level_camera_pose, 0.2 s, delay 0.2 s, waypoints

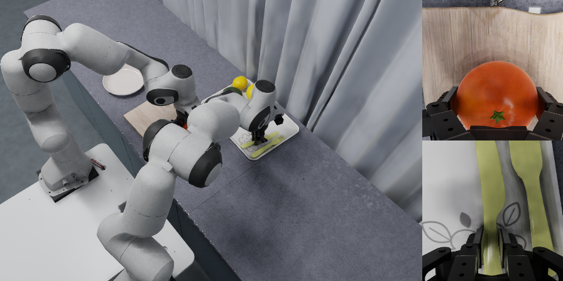R 179 1241 821, 0 100 0, 37 0 -93, 16. L -102 1223 873, 0 100 0, -77 0 -64, 67. Camera 1265, 0 83 55, 100 0 0
R545810455500600500537500407016 L475806468500600500423500436067

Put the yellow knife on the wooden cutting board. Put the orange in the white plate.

R545805455500600499539500408000 L467793476500600500423500437027
